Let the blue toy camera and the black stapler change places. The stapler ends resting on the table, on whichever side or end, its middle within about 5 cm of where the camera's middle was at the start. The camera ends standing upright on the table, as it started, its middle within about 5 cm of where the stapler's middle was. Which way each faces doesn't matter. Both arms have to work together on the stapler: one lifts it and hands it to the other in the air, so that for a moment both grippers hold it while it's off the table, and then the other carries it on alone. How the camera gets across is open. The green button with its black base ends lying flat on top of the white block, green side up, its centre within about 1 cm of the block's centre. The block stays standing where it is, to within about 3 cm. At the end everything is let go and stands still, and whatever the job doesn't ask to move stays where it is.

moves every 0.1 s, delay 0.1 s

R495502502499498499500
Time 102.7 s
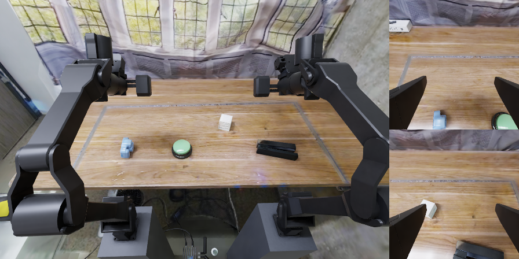C546 R569592382496564577600501504087 L445590381499562578600500501086

R480510507495491498500
R459520513491483495500
R439530516487475492500
R421539512485468490500
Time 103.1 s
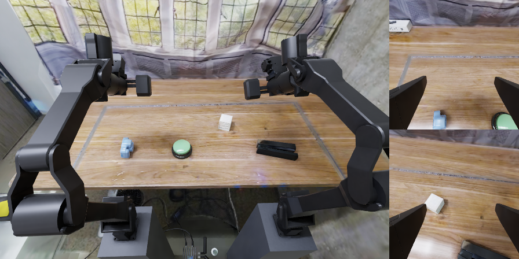C546 R558598385487571569598498520087 L445590381499562578600500501086

R409547503484464488500
R401553491484461487500
R401556478484460487500
R406558466485461487500
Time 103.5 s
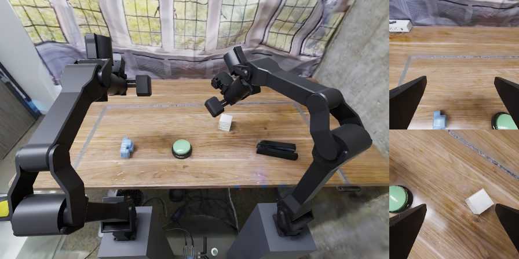C546 R516621383471589536569494572087 L445590381499562578600500501086

R418555459487464487500
R434548458490469489500
R452537463493476492500
R473523477496486495500
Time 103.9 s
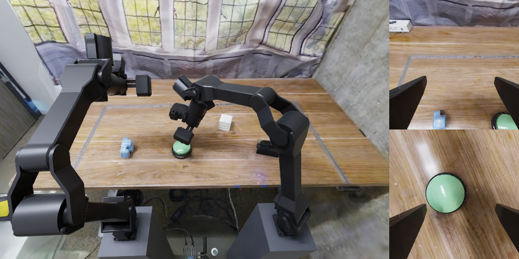C546 R491639369475596511534498594087 L445590381499562578600500501086

R490509491498495498500
hold
hold
hold
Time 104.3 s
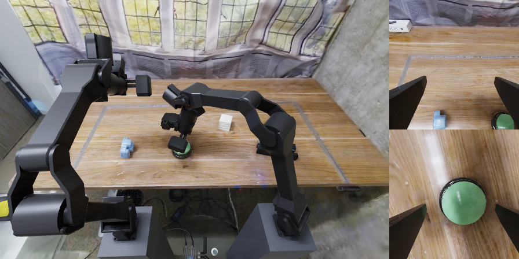C546 R487643365477597506526500596087 L445590381499562578600500501086

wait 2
R500504502
R501508503
R502511504
R502512503
R501512502
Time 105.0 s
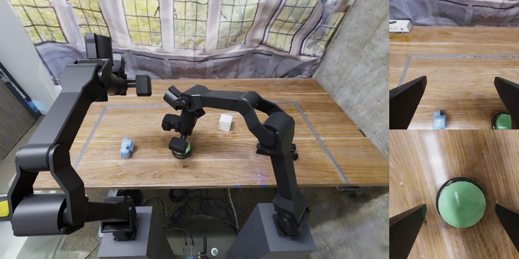C546 R487645366477597506527500596087 L445590381499562578600500501086

R500512501
R501508501
R500506500
R500505500
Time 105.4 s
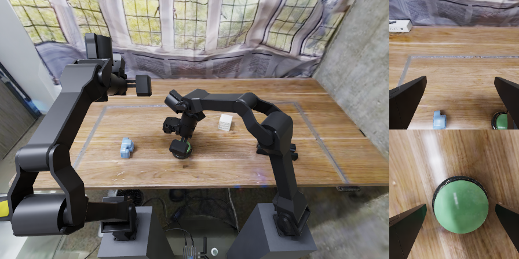C546 R487649366477597506527500596087 L445590381499562578600500501086

R500506500
R500505500
R500503500
hold
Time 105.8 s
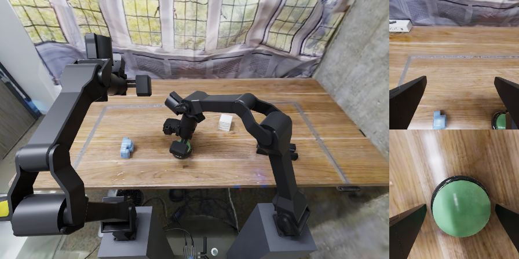C546 R487651366477597506527500596087 L445590381499562578600500501086

R500501500500500500495
R501500500500500500495
R500500500500500500492
R500500500500500500492
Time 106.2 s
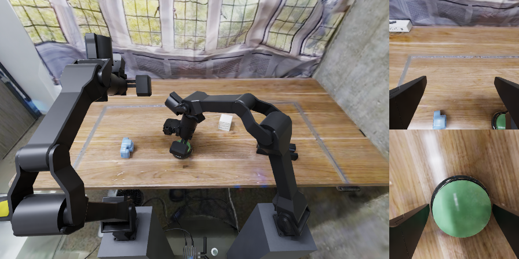C546 R487651366477597506527500596079 L445590381499562578600500501086

R500500500500500500495
R501500500500500500492
R500500500500500500495
R500501500500500500492
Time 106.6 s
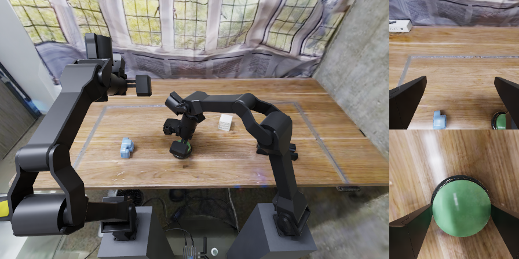C546 R487651366477597506527500596070 L445590381499562578600500501086

R500501500500500500492
R500500500500500500495
R501500500500500500506
hold
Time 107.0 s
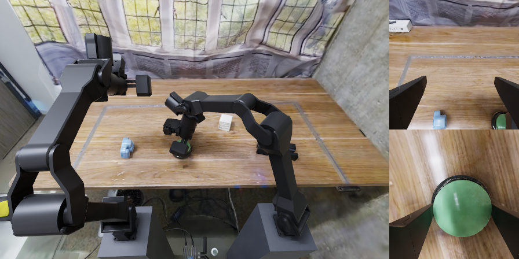C546 R487651366476597506526500596068 L445590381499562578600500501086

hold
R500496500
R501491500
R500487500
R500486501
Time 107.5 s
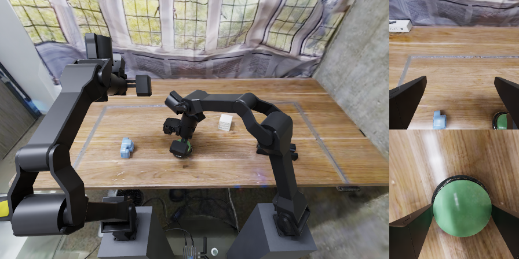C546 R487649366477597506526500596068 L445590381499562578600500501086

R500486500
R500486500
R500491501
R500497501
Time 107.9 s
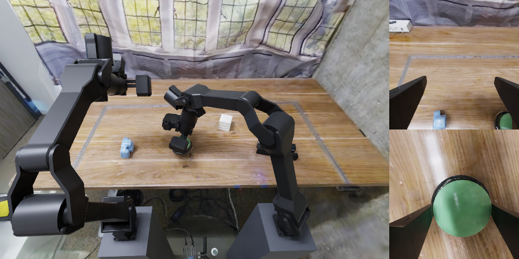C546 R487644366477597506526500596068 L445590381499562578600500501086

hold
hold
R509497507500504500500
R533490521500515500500
R564483535500528500500
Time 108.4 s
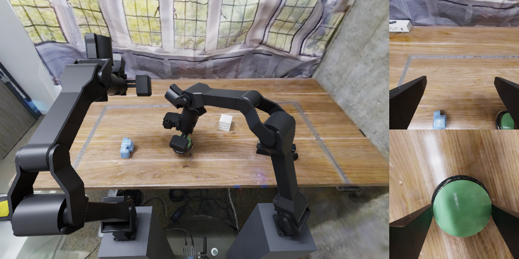C546 R490643368477597507530500595068 L445590381499562578600500501086

R585478538500537500500
R590479531499538500500
R579482520500533501500
R552489509500522501500
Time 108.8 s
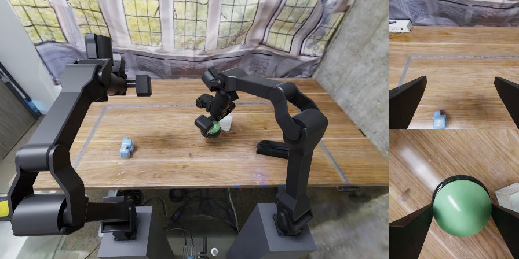C546 R526634382484597518575500566068 L445590381499562578600500501086

R522495503500510500500
R504499500
hold
hold
